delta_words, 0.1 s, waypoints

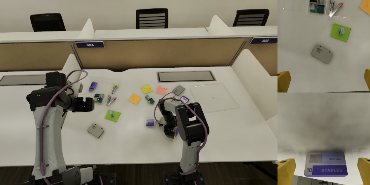R 222 835 351, 41 88 -24, 50 0 87, 80. L -286 544 354, 2 89 45, 100 -3 2, 91. Camera 858, -1 78 62, 100 2 0

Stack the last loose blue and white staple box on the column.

R right 2 up 1 near 1 tipnear 1 tipright 1 open 1 L right 0 tipaway 0 open 1
